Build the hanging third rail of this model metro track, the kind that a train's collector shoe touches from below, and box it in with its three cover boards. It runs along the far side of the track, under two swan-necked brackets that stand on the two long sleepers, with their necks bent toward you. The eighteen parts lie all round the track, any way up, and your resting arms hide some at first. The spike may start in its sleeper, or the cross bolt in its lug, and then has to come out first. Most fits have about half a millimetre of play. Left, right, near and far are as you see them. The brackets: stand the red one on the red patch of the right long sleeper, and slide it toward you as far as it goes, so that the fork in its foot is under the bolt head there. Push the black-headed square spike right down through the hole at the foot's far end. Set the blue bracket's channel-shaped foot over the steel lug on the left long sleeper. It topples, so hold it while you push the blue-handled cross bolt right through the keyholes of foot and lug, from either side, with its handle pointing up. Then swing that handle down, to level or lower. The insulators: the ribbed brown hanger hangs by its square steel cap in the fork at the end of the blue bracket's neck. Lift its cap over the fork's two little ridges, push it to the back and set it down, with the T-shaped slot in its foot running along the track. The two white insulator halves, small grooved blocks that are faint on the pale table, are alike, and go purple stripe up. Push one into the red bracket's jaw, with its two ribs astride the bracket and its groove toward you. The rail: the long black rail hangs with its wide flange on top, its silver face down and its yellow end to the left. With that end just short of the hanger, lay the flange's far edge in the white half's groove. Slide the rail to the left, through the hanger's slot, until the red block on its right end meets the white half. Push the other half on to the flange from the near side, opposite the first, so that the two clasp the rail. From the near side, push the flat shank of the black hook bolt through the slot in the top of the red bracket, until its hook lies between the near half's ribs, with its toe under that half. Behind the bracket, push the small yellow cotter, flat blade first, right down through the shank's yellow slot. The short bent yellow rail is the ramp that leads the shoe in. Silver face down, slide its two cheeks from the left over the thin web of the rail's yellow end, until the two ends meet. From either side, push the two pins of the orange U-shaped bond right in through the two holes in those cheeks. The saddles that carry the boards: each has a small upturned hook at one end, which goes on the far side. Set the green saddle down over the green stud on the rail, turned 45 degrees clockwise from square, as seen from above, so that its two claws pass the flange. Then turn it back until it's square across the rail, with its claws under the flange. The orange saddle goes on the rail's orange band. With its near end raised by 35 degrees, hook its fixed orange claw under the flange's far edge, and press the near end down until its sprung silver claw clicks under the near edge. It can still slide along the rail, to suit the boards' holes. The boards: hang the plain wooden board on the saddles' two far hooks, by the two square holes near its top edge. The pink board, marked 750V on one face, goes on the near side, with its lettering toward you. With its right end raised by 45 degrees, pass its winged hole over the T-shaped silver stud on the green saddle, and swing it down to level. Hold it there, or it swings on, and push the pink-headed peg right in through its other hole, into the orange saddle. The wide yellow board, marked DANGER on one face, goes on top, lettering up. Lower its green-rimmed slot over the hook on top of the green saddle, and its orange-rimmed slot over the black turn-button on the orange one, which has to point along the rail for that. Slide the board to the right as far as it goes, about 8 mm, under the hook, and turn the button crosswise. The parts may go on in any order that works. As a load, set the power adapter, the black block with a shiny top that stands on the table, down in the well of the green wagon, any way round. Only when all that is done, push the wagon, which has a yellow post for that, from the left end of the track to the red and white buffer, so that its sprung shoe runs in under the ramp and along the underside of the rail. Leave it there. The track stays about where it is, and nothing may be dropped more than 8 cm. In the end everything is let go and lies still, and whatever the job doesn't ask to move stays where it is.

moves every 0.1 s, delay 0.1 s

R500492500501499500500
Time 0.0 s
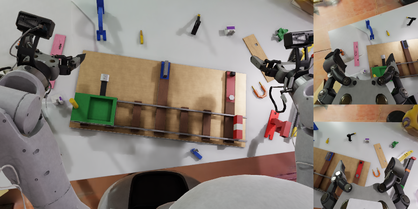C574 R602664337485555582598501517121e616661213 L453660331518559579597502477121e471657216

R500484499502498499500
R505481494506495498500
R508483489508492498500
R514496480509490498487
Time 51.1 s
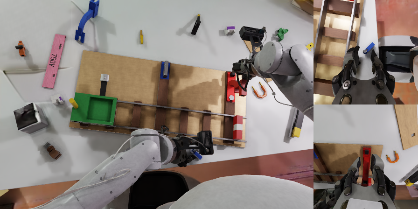C574 R592698335498596527600504494030e643637257 L555712268570571504506500400017e452650215

L501499500500500500483
L501499500500500500489
L501499500500500500489
L501499500500500500489
L501496500
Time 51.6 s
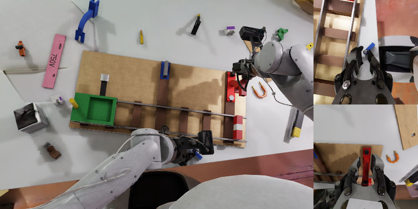C574 R592698335498596527600504494030e643637257 L555712268570571504506500400012e452650215

L501493500
L500488501
L499485500
L499481500
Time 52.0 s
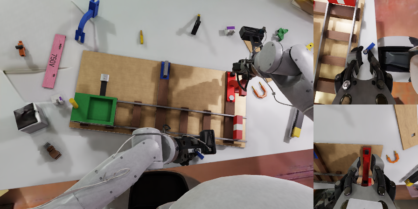C574 R592698335498596527600504494030e643637257 L556708268570571504506500400012e452650215

L499478499
L499486500
L499496500
L498501500
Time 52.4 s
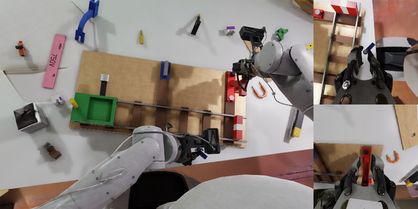C574 R592698335498596527600504494030e643637257 L556701268570571504505500400012e451649215

hold
hold
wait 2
R499491498 L500493500500499500490
R499483496501500501500 L500485500500498499490
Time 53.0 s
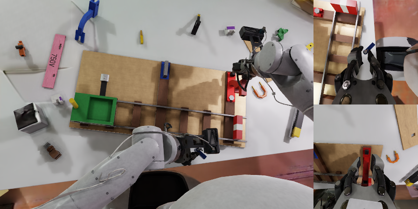C574 R592697335498596526600504494030e643637257 L556701268570571504506500400012e450649215

R494475502502497506500 L498481503500492494490
R490471507502496509500 L494482506500486491490
R480468516503495512500e502491508 L486490511500481489490
R470468522503493515500e496491513 L481495516499478487490
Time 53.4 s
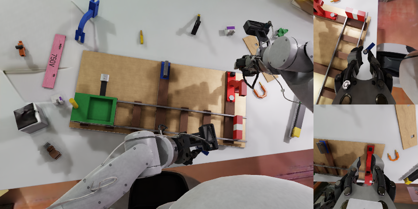C574 R588687336487595528599513499030e645636257 L554694271575564516522499402012e447647209

R468475516504494513500 L475502518498475486490
R464482504503495512500 L473504520498473485490
R458491484502493514494 L472506519498473485490
R455496471503493516494 L473505519498473484490
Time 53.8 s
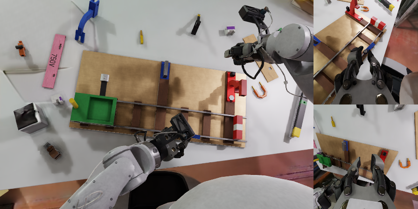C574 R574678340467589530594532509029e643636259 L544693280576547544555489417012e446643195

R458503457503492518495e506520467 L474505520498473483490
R460506449503491519500e509521459 L474506521498473484490e529503472
R468510446502491518500 L474505521498472484490e534505475
R469511444502491518500 L474504521499472483490
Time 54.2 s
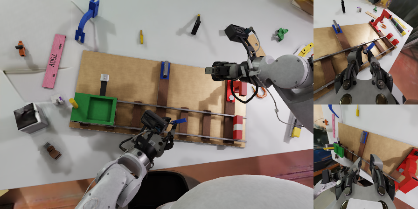C574 R556678323442575530581554523024e644643246 L533694289562531572578471445012e453643184

R470514450502493516500 L477505518499476486490
R470516455501493516500 L479505517499479488490
R468518472501494514500 L483502515499486491490
R467520486501495512500 L485502513499492495490
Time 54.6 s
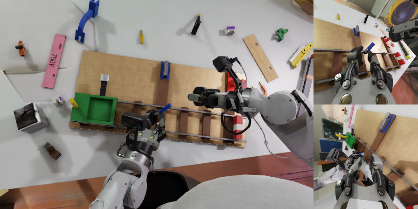C574 R543682306422557525563569536024e645649231 L524696297541522589584453473012e465645179

R470517496500496508500 L488501511500497498490
R476515501499498504500 L492499509
R482508504 L496499506
R487505503 L499500503
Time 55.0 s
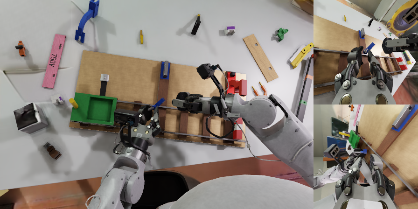C574 R531689304416550522554575539024e638653231 L520696300537522590584451477012e466646180

R493501502
R497499501
hold
hold
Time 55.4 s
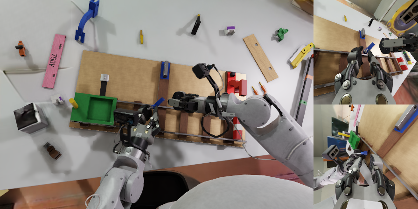C574 R530690304416549522554575539024e636654232 L520697301537522590584451477012e466646180

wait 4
R494504502
R488507503
R490505501
R491503501
R491504502
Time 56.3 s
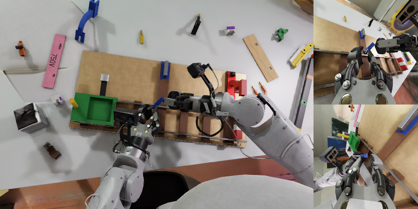C574 R526692306416549522554575539024e633655233 L520696301537522590584451477012e466646180

R491504501
R494503501
R495503501
R494503501
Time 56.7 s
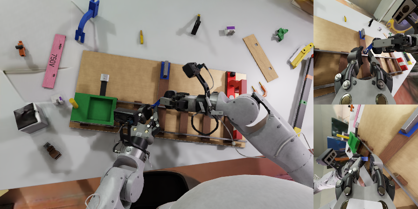C574 R524693306416549522554575539024e630656234 L520696301537522590584451477012e466646180

R494503501
R496502500
R497502500
R497502500
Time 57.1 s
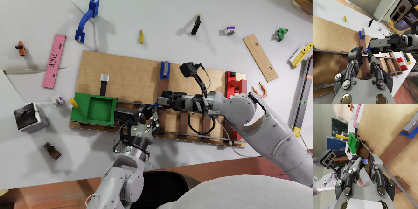C574 R522694307416549522554575539024e629656235 L520696301537522590584451477012e466646180

R498501500
hold
R500500500499500500477
R500500500499500500477
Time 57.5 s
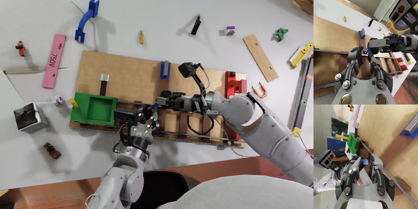C574 R521695307416549522554575539018e628656235 L520696301537522590584451477012e466646180

R500500500499500500488
R500500500500500500489
R500500500500500500489
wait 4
L500500500500500500514
L500500500500500500511
L500500500500500500508
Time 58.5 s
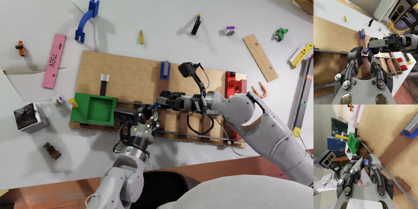C574 R521695307416549522554575539012e628656235 L520696301537522590584451477018e466646180

hold
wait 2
L499499497
L498498494
L495498488
